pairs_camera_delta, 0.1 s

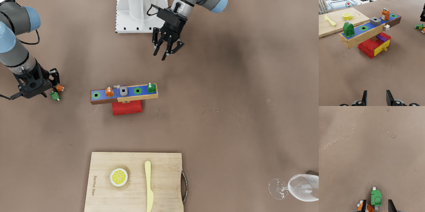R -418 -55 813, 0 41 91, -84 49 -22, 41. L 2 -207 869, -42 80 44, -82 -54 20, 38. Camera 803, 4 -39 -92

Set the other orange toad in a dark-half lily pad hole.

R: position x=+0 y=+3 z=+11 rotation rx=+0.5 ry=-0.5 rz=+0.2 grip=-1 | L: position x=+0 y=+0 z=+0 rotation rx=-0.1 ry=+0.0 rz=+0.1 grip=-1
